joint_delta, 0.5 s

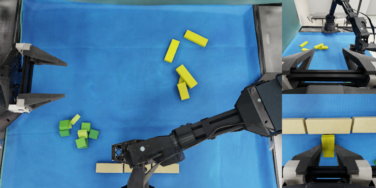R joints 19 38 -10 0 63 -71, -158 0 16, 0 -1 -100, 0 100 -1, 27. L joints 0 -54 70 -1 -11 0, 0 181 278, 0 -99 -10, -100 -1 1, 68. Camera -158 8 801, 23 -2 -97, 0 -100 2

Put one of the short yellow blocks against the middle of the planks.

R503498502500495502487 L500500500500500500501
